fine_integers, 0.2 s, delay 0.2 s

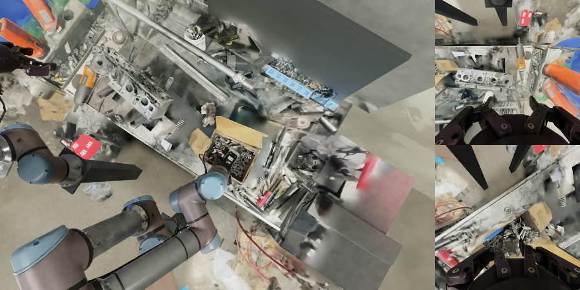R 413 -319 118, 30 3 -95, 53 83 19, 43. L 371 339 421, 51 -1 -86, 1 100 -1, 88. Camera 362 -325 1170, 10 7 -99, 54 -84 0
41316,-31892,11797,8366,27344,1719,4322,37143,33888,42127,96,26115,-102,8758

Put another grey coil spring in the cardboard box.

35309,-28102,9894,923,28743,400,4338,37145,33888,42130,96,26114,-102,8760
